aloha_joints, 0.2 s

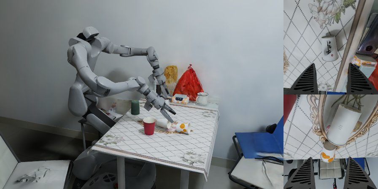R joints -14 -35 -87 -110 -81 6 69, 612 0 105, 74 10 -67, -8 100 6, 109. L joints 80 74 -10 -112 54 -60 -55, 464 401 113, 40 1 -92, -10 99 -3, 102. Camera 958 -1612 868, -32 88 -34, 94 34 0
[1.394, 1.296, -0.171, -1.947, 0.945, -1.046, -0.959, 0.85, -0.244, -0.616, -1.515, -1.913, -1.422, 0.106, 1.203, 0.91]

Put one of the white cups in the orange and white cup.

[1.293, 1.315, -0.081, -1.915, 0.914, -1.061, -0.967, 0.85, -0.240, -0.586, -1.503, -1.882, -1.404, 0.104, 1.212, 0.91]
